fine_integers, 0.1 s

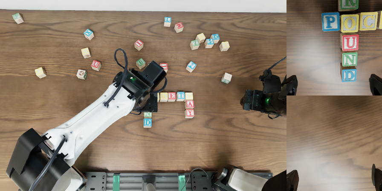R 264 -375 113, 24 -3 -97, -18 -98 -1, 80. L 260 36 113, 14 -5 -99, -3 -100 5, 80. Camera 62 34 787, 32 -2 -95, 0 -100 2
26442,-37509,11320,30935,-2753,3753,7994,26004,3642,11304,30833,-375,2110,7968

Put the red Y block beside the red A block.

26440,-37509,11298,30939,-2754,3742,8014,26072,7881,12103,30775,-1300,2892,8032
